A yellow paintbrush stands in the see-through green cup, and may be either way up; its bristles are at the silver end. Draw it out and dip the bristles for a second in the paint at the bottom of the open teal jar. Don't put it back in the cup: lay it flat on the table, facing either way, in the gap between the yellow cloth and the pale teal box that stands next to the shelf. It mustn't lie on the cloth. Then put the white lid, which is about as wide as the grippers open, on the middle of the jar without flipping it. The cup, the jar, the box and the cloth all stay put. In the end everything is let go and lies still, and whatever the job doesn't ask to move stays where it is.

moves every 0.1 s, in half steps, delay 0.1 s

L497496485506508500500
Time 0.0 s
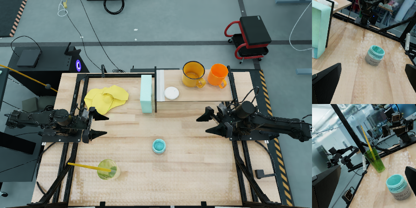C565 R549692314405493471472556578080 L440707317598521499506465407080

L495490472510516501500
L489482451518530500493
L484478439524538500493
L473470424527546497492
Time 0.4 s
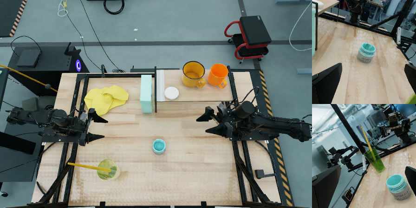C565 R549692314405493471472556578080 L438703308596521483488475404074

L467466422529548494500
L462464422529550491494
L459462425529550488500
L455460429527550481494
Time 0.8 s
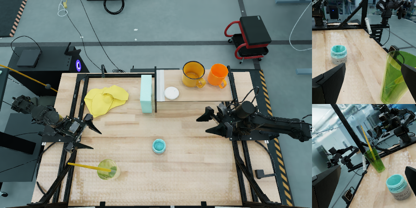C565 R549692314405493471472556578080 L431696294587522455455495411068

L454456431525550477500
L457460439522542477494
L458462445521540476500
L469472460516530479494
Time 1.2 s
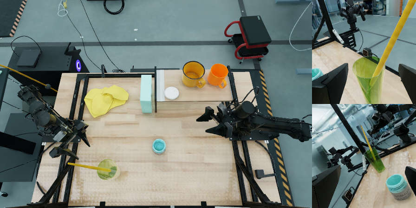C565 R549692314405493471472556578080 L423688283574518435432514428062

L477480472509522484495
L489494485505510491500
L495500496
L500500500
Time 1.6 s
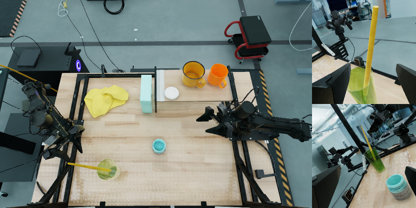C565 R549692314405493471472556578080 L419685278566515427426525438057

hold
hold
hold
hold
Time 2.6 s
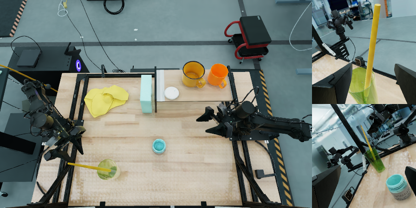C565 R549692314405493471472556578080 L421685276566515427426525438051

L524504476498500496491
L525502474500500497494
L521500479498500499492
L519502482498500499495
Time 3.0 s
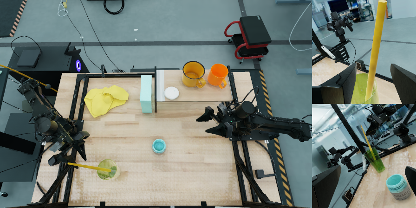C565 R549692314405493471472556578080 L426686271567513427426526438041

L513502488498500499492
L509500489498500499494
L504498495500500500464
L501500498500500500467
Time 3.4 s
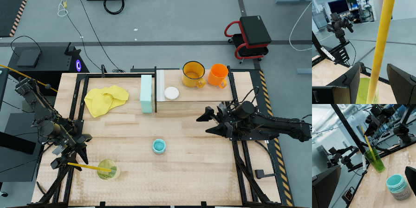C565 R549692314405493471472556578080 L428686269566513426426526438021

L500496500500500500480
L500498500500500500492
L500498500498500499492
L500500500500500500493
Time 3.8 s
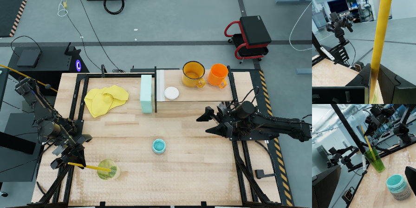C565 R549692314405493471472556578080 L428686269566513426426526438009

hold
hold
hold
hold
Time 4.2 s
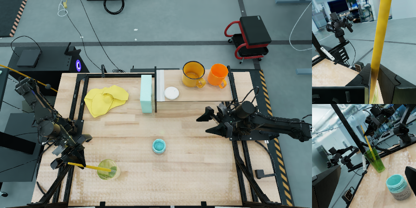C565 R549692314405493471472556578080 L428686269566513426426526438009

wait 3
L498492499
L497482500
L496464499
L494450500
L493432499
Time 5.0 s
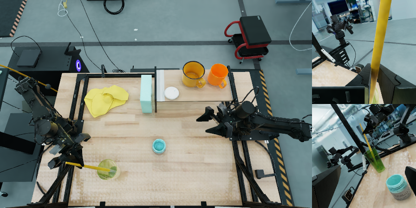C565 R549692314405493471472556578080 L427680269566513426426527438009

L490420499
L487408499
L487404502
L492402501
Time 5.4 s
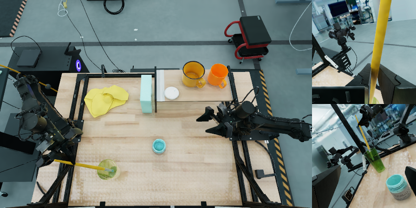C565 R549692314405493471472556578080 L424662269566513426426527438009

L494404500502498501493
L514414499504492498493
L534426498505488497493
L568446498504482498493
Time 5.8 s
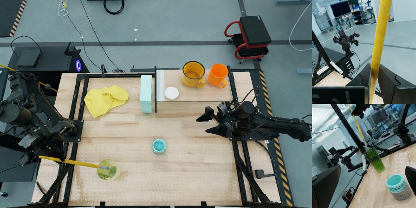C565 R549692314405493471472556578080 L427644269570514430430529435009

L592464501506476500493
L614484506502474507493
L623496511499472510493
L628510523494472513493
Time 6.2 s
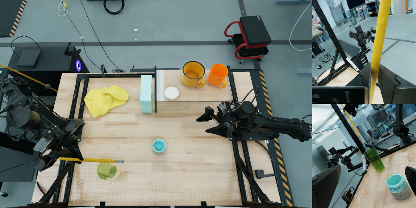C565 R549692314405493471472556578080 L446641269579518442439529426009

L624514531488472516493
L624526544489472519493
L618530550486472519493
L612538557487474518493
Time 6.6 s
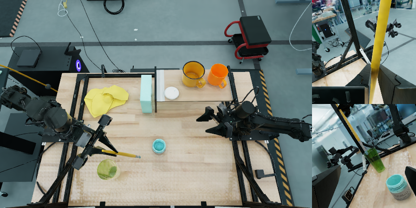C565 R549692314405493471472556578080 L474646278588526459455515412009

L608542562487476518493
L598550567488478516493
L589550569490480515493
L572546560491484513493
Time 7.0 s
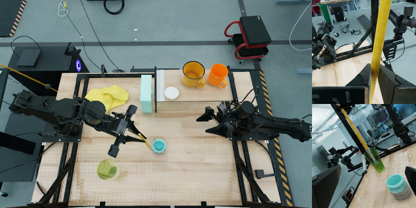C565 R549692314405493471472556578080 L493655290590533471469503405009

L556540554494486510493
L538530538496490507493
L526520525499494504493
L512510513
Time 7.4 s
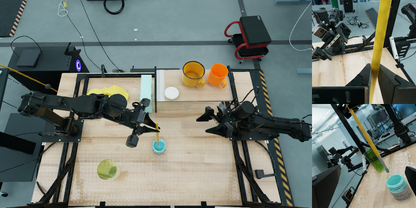C565 R549692314405493471472556578080 L502662299590538477476499403009

L504502501
hold
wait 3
L500506500
L500510500
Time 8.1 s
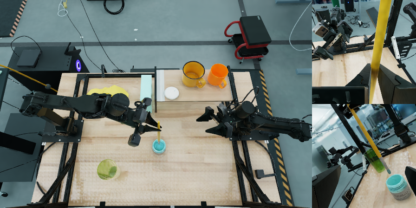C565 R549692314405493471472556578080 L502662299590538477476498403009

L501522498
L503530497
L503540500
L503544500
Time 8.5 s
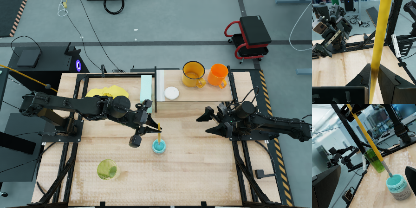C565 R549692314405493471472556578080 L503668299590538477476498403009

L503548497
L501552498
L500546500
L500544500
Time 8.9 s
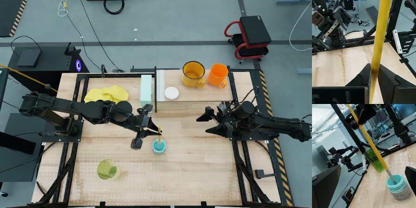C565 R549692314405493471472556578080 L503677299590538477475499403009

L501532498
L501528498
L500518500
L500514500
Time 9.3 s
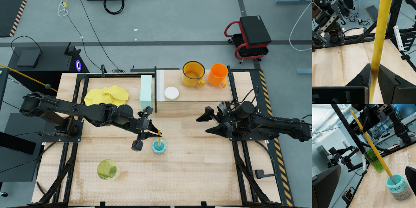C565 R549692314405493471472556578080 L503683299590538477475499403009

L500506500
hold
L500506500
L498506499
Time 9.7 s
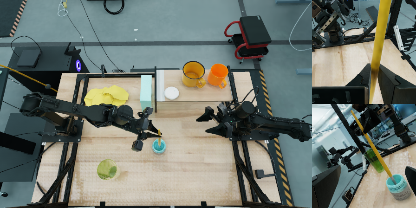C565 R549692314405493471472556578080 L503683299590537477476499403009

L499504502
hold
hold
hold
L500504503
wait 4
L500488500
L501478498
L502460501
L500440500
L499430502
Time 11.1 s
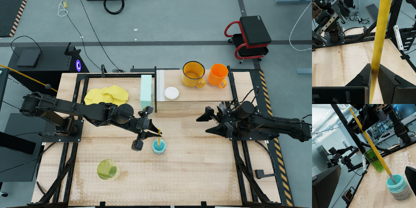C565 R549692314405493471472556578080 L503678299589539477476498403009

L496424502
L489428506506502500493
L483432507510502501493
L469458518523504507493
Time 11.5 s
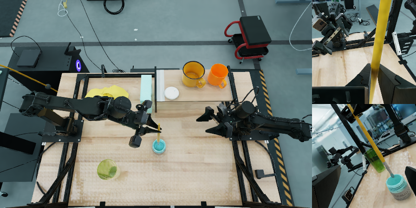C565 R549692314405493471472556578080 L501665300588541478475501403009

L455476527533504510493
L444506537545508518493
L442530542550508525493
L448552548550512530493
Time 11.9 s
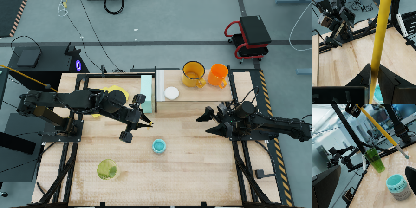C565 R549692314405493471472556578080 L491666306580558486467524409009

L452566549551512533493
L460576550549516535493
L467580548548518536493
L470586550544520538493
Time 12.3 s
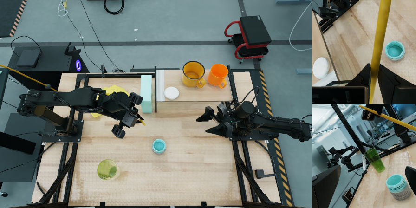C565 R549692314405493471472556578080 L482681316562578501449541425009

L469586548541522541493
L471586549538524541493
L471586549538526541493
L469580548536530541493
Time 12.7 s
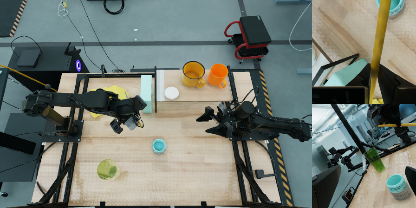C565 R549692314405493471472556578080 L476697325541590513428541444009

L468580546534532543493
L466574542531536543493
L466572542530538542493
L469566539524536539493
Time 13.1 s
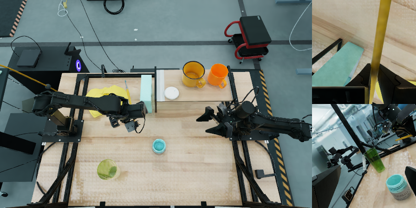C565 R549692314405493471472556578080 L468714335515595528406522476009

L471564536523534538493
L482560530515526529493
L492558525510520519493
L501556520505512510493
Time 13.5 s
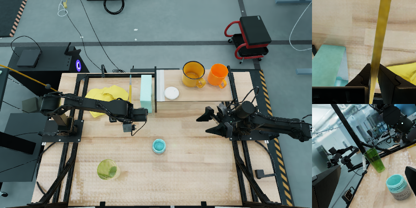C565 R549692314405493471472556578080 L463727341500593536400502496009

L510556516502506504493
L514552515
L515548513
L512542510
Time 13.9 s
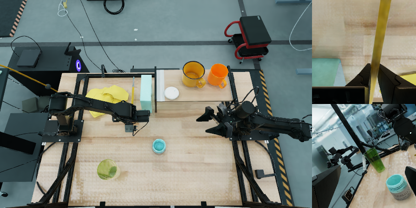C565 R549692314405493471472556578080 L464738344499593537400499499009

L511536509
L508526507
L509520505
L507512504
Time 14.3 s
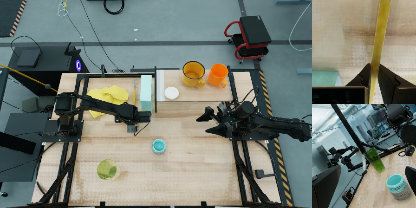C565 R549692314405493471472556578080 L465745345499593537400499499009

L507506504
L506502500
L506498500
L504498501
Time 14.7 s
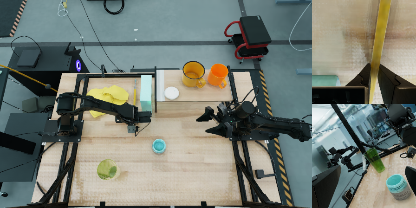C565 R549692314405493471472556578080 L465746346499593537400499499009

L506498500
L506498500
L506496500
L506496500
hold
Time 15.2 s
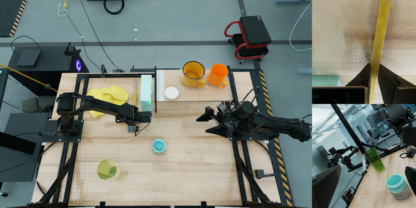C565 R549692314405493471472556578080 L466746346499593537400500499009

hold
hold
hold
L500500500501500498520
L499500502500500500520
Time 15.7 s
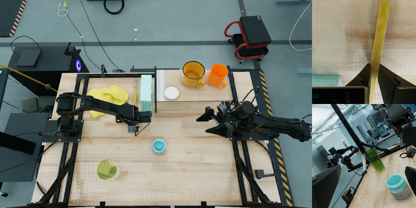C565 R549692314405493471472556578080 L466746346500593537400500499010

L500500500500500500516
hold
hold
hold
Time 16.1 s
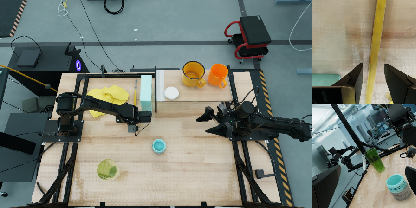C565 R549692314405493471472556578080 L466746346500593537400500499027

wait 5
R502492501 L497486497
R502484501 L495470493
R501468508497502497500 L495446488
R498464511495504493500 L488432484
R489466522489510482500 L484422481500496494500
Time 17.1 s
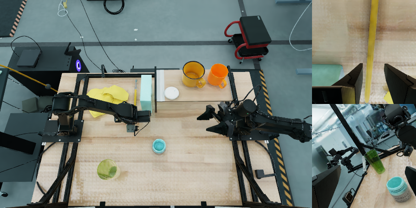C565 R549687315404495472474558577080 L465736344500593537400501499027

R479470530483516474500 L483418480498492490500
R466480542477524462500 L479424479496482478500
R461488548476528455500 L474432478492474469500
R458502554477534451500 L473446476489466458500
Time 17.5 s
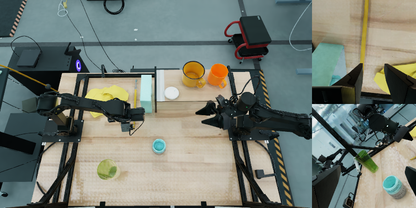C565 R543683323402516485501571570080 L461721339508593536402514488027

R457508556478536449500 L473454476484460452500
R459516557484538449500 L469466478479458448500
R459522557486540449500 L467468477475458446500
R463526555491540447500 L467474477471458448500
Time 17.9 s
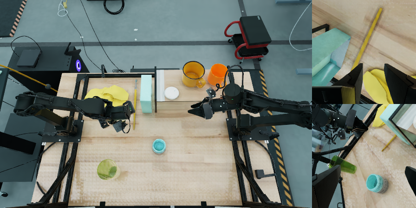C565 R535686332411546503539572557080 L455714335528591531416539462027

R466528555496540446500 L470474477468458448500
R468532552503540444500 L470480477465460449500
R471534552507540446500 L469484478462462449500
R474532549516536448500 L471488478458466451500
